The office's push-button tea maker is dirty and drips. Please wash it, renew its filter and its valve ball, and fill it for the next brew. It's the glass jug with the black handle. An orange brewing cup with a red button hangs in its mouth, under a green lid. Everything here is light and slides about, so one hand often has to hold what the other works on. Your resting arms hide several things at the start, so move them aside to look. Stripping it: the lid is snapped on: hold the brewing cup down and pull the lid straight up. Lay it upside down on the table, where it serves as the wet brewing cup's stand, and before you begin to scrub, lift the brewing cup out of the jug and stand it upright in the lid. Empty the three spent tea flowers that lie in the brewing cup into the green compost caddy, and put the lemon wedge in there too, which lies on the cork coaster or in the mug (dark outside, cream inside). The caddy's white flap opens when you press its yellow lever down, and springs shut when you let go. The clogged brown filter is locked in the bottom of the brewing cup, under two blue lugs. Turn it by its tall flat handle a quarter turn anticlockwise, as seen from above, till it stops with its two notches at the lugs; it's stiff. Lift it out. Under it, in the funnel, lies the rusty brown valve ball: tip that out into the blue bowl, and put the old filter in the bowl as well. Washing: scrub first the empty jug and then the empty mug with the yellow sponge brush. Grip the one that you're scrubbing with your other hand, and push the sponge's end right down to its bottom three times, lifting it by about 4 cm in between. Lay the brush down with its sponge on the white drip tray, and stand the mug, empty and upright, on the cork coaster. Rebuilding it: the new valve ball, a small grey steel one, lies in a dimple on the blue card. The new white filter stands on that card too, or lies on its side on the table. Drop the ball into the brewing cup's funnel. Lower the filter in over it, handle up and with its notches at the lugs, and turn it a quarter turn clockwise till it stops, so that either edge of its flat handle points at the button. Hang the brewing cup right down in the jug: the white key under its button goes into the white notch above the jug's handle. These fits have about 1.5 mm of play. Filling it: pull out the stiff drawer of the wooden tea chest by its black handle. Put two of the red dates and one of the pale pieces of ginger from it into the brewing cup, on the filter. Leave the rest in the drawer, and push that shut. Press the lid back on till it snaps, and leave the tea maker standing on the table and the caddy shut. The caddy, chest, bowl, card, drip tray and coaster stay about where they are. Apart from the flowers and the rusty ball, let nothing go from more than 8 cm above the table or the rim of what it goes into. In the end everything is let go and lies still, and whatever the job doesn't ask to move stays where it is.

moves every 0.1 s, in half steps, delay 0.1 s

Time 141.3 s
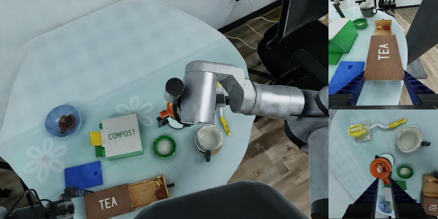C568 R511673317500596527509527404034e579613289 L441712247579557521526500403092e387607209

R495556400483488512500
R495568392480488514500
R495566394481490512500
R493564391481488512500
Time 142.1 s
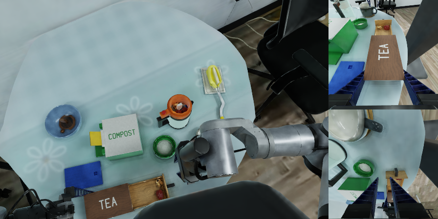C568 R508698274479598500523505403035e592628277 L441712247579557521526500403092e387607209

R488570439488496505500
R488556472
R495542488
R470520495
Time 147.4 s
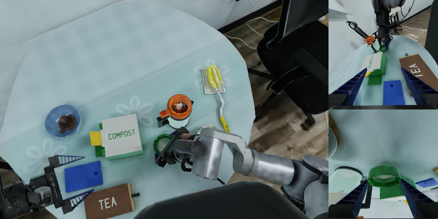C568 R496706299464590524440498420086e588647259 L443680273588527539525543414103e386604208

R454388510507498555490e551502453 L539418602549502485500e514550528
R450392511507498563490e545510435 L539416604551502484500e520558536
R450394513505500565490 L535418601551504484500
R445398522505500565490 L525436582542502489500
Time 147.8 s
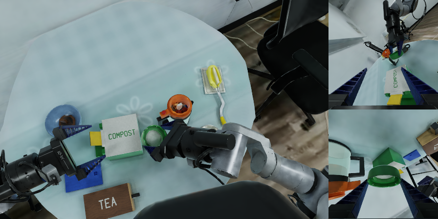C568 R486682301432568526447478418086e595647253 L452663294591500541530568433103e390613215

R440404527505498565490 L517450564531500493500
R436412534505500563490e485508504 L505476530515500497500
R433420531504498561490e481490543 L497490512
R459454523501500537490 L493500502
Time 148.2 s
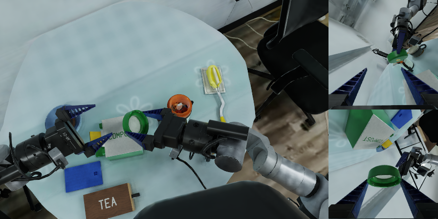C568 R472661305407527526464459416086e596647251 L456654305591488539533577446103e394620223

R475472527502504525490 L496500501
R470474522503504521490
R477480511504498517490e490420600
R493488502501496513490e503416591
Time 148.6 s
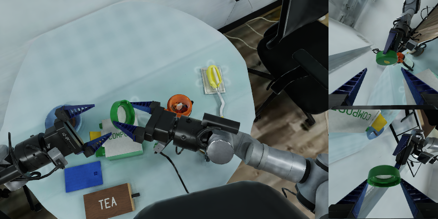C568 R465654310405509530470453417086e594643261 L456654305591489540533577446103e394620223

R505492495507492506490e506438559
R501502494504496499490
hold
hold
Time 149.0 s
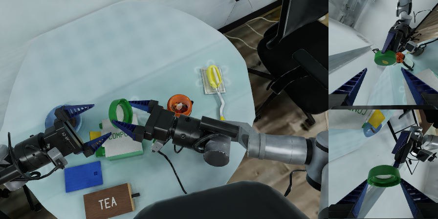C568 R464653310404505527474454415086e594634271 L455654305591489540533578446103e394620223

hold
hold
L519500507
L538502513499500498500
L559498518
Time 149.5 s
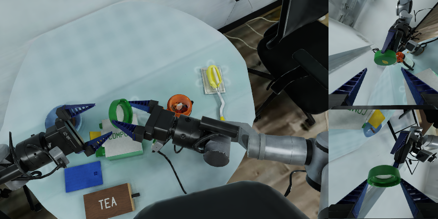C568 R464653310404505527473454415086e594634270 L457655306591489540533578446103e394620223

L565496522
L553492519
L538494513
L519496507500500498469
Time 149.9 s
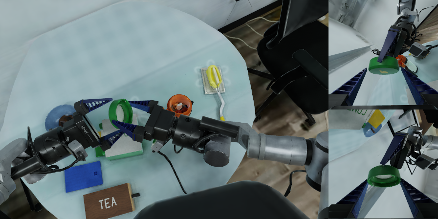C568 R464653310404505527473454415086e594634270 L468654310591489540533577446103e396622226

L508498502500500498469
L502498500500500500482
L502500500500500500487
L502500500500500500487
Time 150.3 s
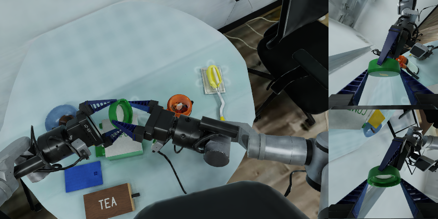C568 R464653310404505527473454415086e594634270 L470654310591488540534577446086e397622227

L502500500500500500487
R500500500500500500518
R500500500500500500518
R500500500500500500513
hold
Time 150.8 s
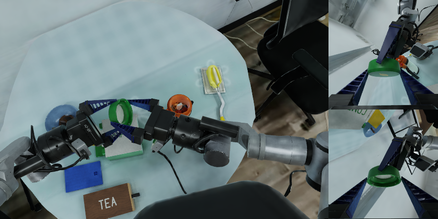C568 R464653310404505527474454415102e594634270 L470654310591488540534577446086e397622227

hold
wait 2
R517500496
R535498490
R561502484
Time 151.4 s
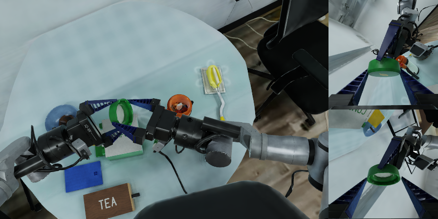C568 R467652310404504527474454415103e596632270 L470654310591488540534577446086e397622227

R579502478501498496500
R602518488511496478500
R617528500523496464500
R623532509529494456500 L510502502508506508490
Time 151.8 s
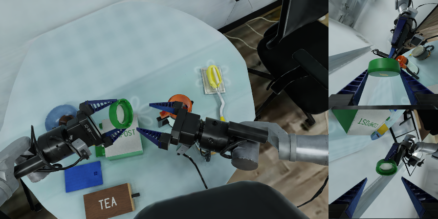C568 R485654307404513527471462412103e609619268 L470654310591488540534577446086e397622227

R623534511528494451500 L519506507519510517490
R624536514531494450500 L530510513530516530490
R626538514531494450500 L537514517538522540490
R628538516529494449500 L542510521543526543490
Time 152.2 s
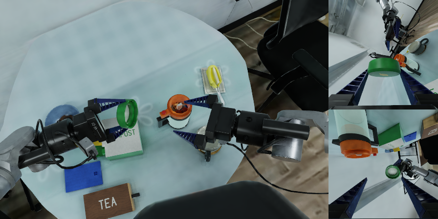C568 R512662309412539528467494406103e619596263 L475656312596498529514590458086e399620233

R628536516529494449500 L540512520543524543490
R601528514524496461500 L540514520541524543490
R574522510517498471500 L540514520541524543490
R536510505510500486500 L542512521542524541490
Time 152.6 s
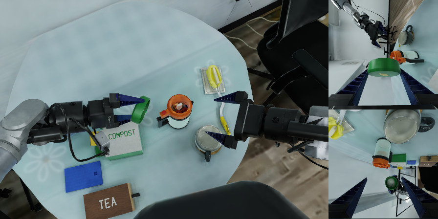C568 R535669312427559534473522406103e623583256 L484659315596523514478597489086e404614244

R512502503 L543512519542524541490
L543512517541526543490
L545512517541526543490
L545512519541526543490
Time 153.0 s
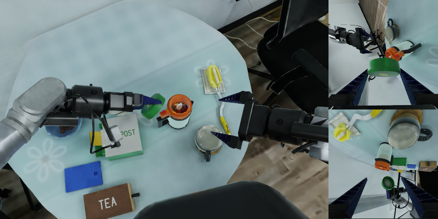C568 R537669313429561536474525407103e623581254 L493663319586550509450583524086e410606252

L543512517541526543490
L543510517544526541490e536456529
L544512515541526543490e542454529
L546512515539524542490
